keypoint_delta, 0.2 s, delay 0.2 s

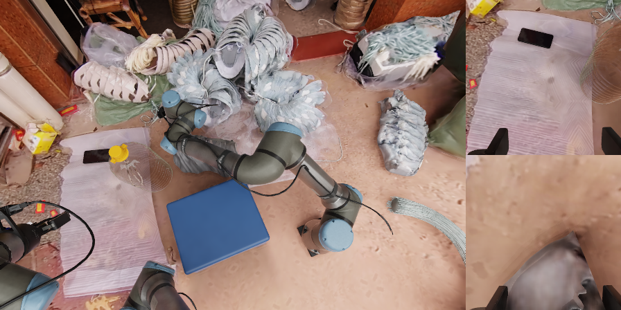R -280 1109 522, -9 99 -8, 70 12 70, 88. L -544 725 66, -15 88 45, 93 -3 37, 88. Camera 1172, 0 94 35, 100 0 0

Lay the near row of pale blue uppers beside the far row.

R500502500534505533469494467
